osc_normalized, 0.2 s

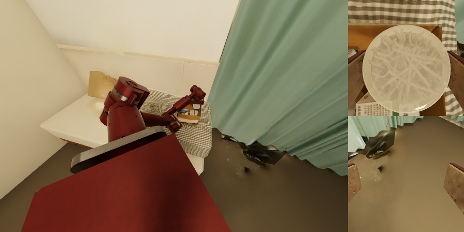R 603 -393 155, 80 2 -60, 3 -100 0, 74. L 575 611 171, 44 22 -87, 73 -65 21, 63. Base. Head 63 45. Camera 39 67 794, 32 60 -73, 89 -45 2

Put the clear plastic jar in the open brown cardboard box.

[0.000, 0.000, 0.000, 0.000, 0.000, 0.000, -1.00, 0.001, 0.001, -0.073, 0.005, 0.001, -0.001, 0.39, 0.000, 0.000, 0.000, 0.000, 0.000]
